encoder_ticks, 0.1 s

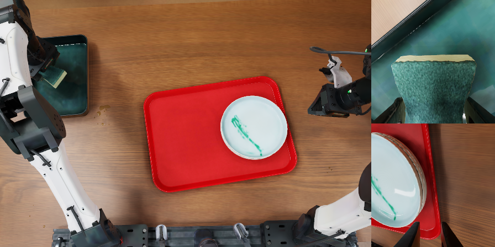R joints -20 103 78 -72 -22 -21, 304 -294 125, 2 39 -92, -1 -92 -39, 20. L joints 19 142 132 -75 -7 -39, 465 442 82, 4 13 -99, 86 -51 -3, 52. Camera 41 43 888, 30 0 -95, -3 -100 -1
1823,3223,2934,1233,1797,1812,20,2269,3662,3553,1194,1964,1599,52

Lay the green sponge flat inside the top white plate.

1823,3223,2934,1233,1797,1812,21,2251,3592,3609,1120,1978,1690,47
